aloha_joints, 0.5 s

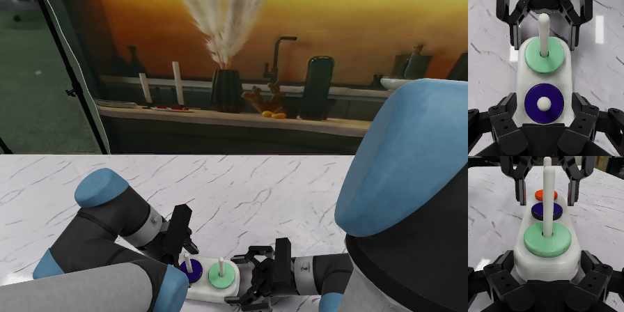R joints -203 -66 148 -143 -29 -123, 374 -1 27, 13 90 -42, 99 -14 1, 83. L joints -203 -81 138 -154 -115 73, 386 92 65, -6 -44 -90, -99 13 0, 69. Camera 79 -9 727, 70 0 -71, 0 -100 0
[-3.536, -1.421, 2.408, -2.681, -2.009, 1.279, 0.82, -3.548, -1.151, 2.584, -2.496, -0.505, -2.145, 0.97]

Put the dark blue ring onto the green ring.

[-3.538, -1.406, 2.412, -2.700, -2.006, 1.276, 0.82, -3.548, -1.151, 2.584, -2.496, -0.505, -2.145, 0.51]
